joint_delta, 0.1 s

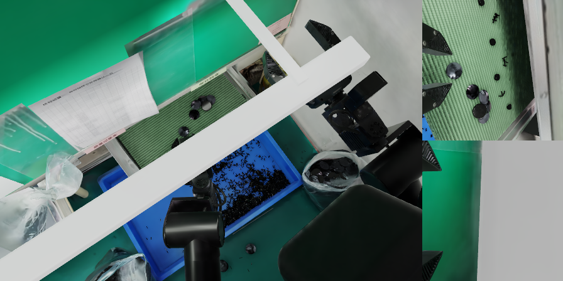R joints 24 -6 -3 -161 -5 32 0, 438 -223 609, 99 6 14, 5 -100 5, 103. L joints 0 7 -29 -112 16 50 21, 473 4 219, 75 -22 -62, -29 -96 -1, 41. Camera 172 120 1214, 25 -17 -95, -56 -83 0

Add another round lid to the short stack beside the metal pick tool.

L449498485566534472514501
